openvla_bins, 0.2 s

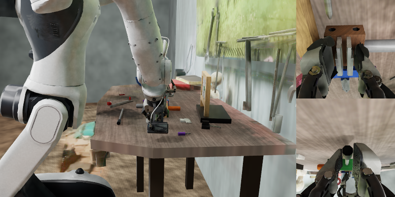R 25 91 959, 2 72 69, -100 -2 5, 14. L 27 13 1192, -2 97 23, -100 -3 7, 25. Camera 336, 0 -97 -24

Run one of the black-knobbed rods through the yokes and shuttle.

128 127 132 128 128 128 0 128 128 128 128 128 128 0
